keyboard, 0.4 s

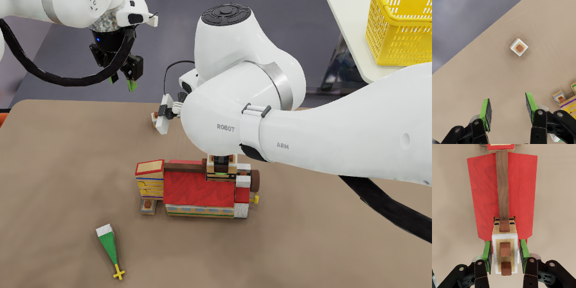R 12 612 441, -1 100 0, 5 0 100, 43. L -233 599 677, -1 100 0, 87 0 -49, 53. Camera 778, 0 78 62, 100 0 0

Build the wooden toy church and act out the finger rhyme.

R> d1 r20 w1 L> d3 r8 s1 i2 q2 x1
